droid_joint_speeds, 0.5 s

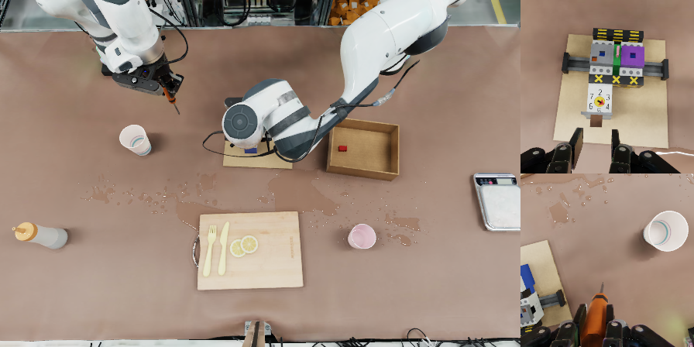R joints 37 -19 2 -140 2 120 55, 326 -249 283, -3 0 -100, -27 -96 1, 22. L joints -21 53 -44 -65 18 96 122, 431 -12 180, -35 0 -94, 0 100 0, 30. Camera 860 27 1056, -34 -1 -94, 0 100 -1

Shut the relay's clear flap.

[0.00, 0.00, 0.00, 0.01, 0.01, -0.01, -0.01, 1.00, -0.02, -0.01, 0.03, 0.01, -0.02, 0.00, 0.01, 0.64]
